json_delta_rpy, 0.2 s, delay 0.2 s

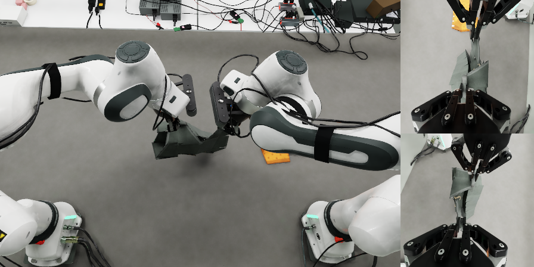R 287 -88 296, 2 32 -95, 98 17 8, 12. L 296 60 284, -2 -20 -98, -99 -14 4, 12. Camera -49 4 1023, 39 -3 -92, -1 -100 3

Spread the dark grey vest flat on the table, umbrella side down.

{"right": {"position": {"x": 25.0, "y": 1.8, "z": 40.0}, "rotation": {"roll": 0.0, "pitch": -1.2, "yaw": -1.3}, "grip": 0.00}, "left": {"position": {"x": 24.6, "y": 0.8, "z": 40.0}, "rotation": {"roll": 0.1, "pitch": -1.9, "yaw": -1.4}, "grip": 0.00}}
